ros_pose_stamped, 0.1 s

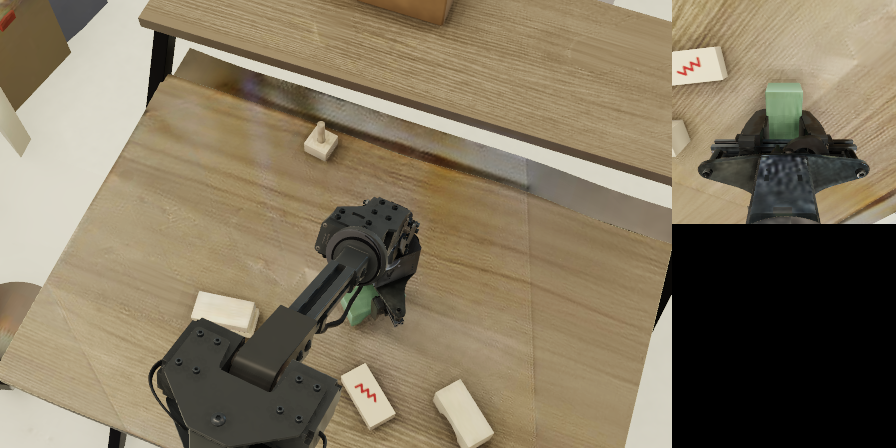R 328 -22 38, -2 0 -100, 72 69 -2, 30. Camera 4 -102 847, 42 16 -89, 36 -93 0
pose: {position: {x: 0.3280, y: -0.0223, z: 0.0379}, orientation: {x: -0.391, y: -0.920, z: 0.005, w: 0.011}}
gripper: {position: 0.0302}

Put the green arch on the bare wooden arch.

pose: {position: {x: 0.3113, y: -0.0468, z: 0.0614}, orientation: {x: -0.237, y: -0.971, z: 0.007, w: 0.001}}
gripper: {position: 0.0161}
